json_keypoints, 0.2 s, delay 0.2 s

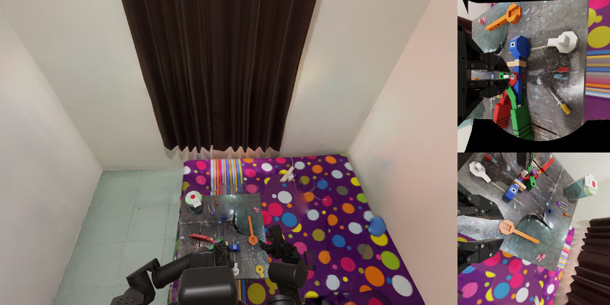R 387 -260 152, 55 32 -77, 50 -87 -1, 36. L 370 -37 86, 46 3 -89, -7 100 -1, 14. Camera -40 -46 1335, 65 -2 -76, 0 -100 2
{"right": {"points": [321.4, -298.5, 244.2, 373.5, -235.4, 152.1, 401.4, -283.7, 151.8]}, "left": {"points": [315.2, -40.6, 192.2, 369.2, -20.2, 85.7, 371.7, -54.6, 85.9]}}

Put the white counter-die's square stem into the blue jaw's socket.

{"right": {"points": [321.3, -298.8, 244.3, 373.3, -235.1, 152.4, 401.9, -284.5, 152.1]}, "left": {"points": [324.8, -18.1, 225.1, 359.4, -24.6, 109.1, 359.8, -58.2, 116.1]}}
